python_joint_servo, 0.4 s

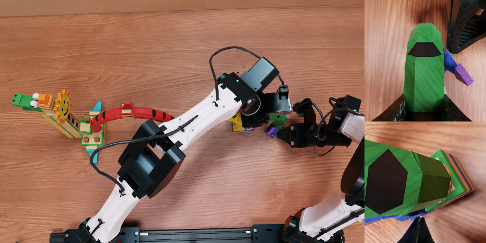R joints -25 106 49 -38 -42 -34, 285 -262 28, 25 62 -74, 19 -78 -59, 0. L joints -49 134 114 -45 19 35, 324 -197 92, 2 -50 -87, -100 -4 0, 28. Camera 19 24 908, 34 1 -94, -2 -100 -1
right.servo_j([-0.445, 1.853, 0.862, -0.657, -0.733, -0.587])
right.gripper.move(0.000)
left.servo_j([-0.847, 2.342, 1.984, -0.792, 0.327, 0.608])
left.gripper.move(0.028)

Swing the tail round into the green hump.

right.servo_j([-0.438, 1.799, 0.771, -0.489, -0.875, -0.456])
left.servo_j([-0.846, 2.360, 1.993, -0.808, 0.326, 0.607])
left.gripper.move(0.000)
